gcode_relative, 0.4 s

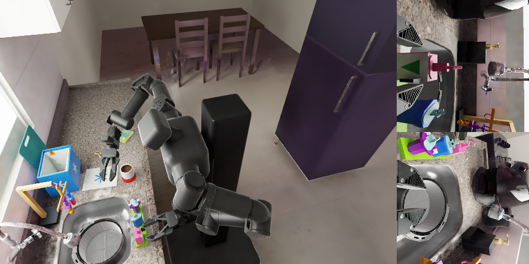R 361 -118 164, 24 87 -42, 97 -26 1, 30. L 203 168 80, 98 7 -17, 7 -100 0, 59. Camera 96 690 1164, -19 -70 -69, -96 26 0

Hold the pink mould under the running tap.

T1 G91 G1 X0.0 Y0.0 Z0.0 A0.0 B0.0 C0.0 S30.2
T2 G91 G1 X-10.6 Y13.3 Z16.3 A0.3 B5.5 C-8.7 S58.7
